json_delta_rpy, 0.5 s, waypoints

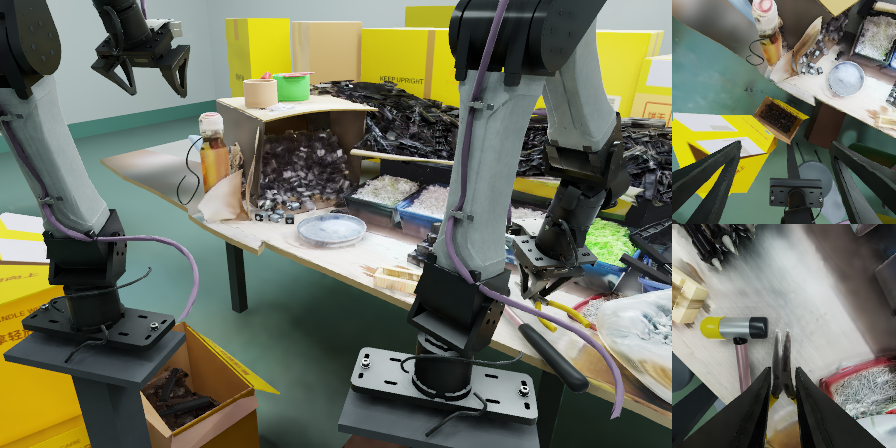R 253 -359 38, 22 13 -97, 46 -89 -1, 24. L 269 276 320, 46 1 -89, 1 -100 0, 90. Camera -440 -222 426, 89 24 -40, 26 -97 0

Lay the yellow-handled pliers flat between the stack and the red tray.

{"right": {"position": {"x": 0.1, "y": -1.4, "z": 9.2}, "rotation": {"roll": -0.2, "pitch": 0.3, "yaw": -1.9}, "grip": 0.00}}
